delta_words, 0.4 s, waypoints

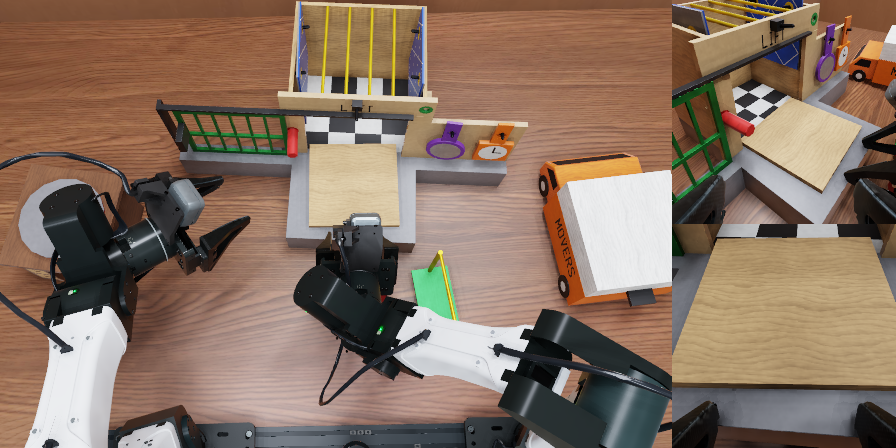R 24 822 263, -4 53 85, 100 2 3, 68. L -144 691 269, 79 24 57, 58 0 -81, 60. Camera 893, 0 94 33, 100 0 0

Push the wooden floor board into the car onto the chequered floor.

R right 1 down 11 away 7 tipaway 2 cw 2 tipright 1 open 1 L right 0 open 1
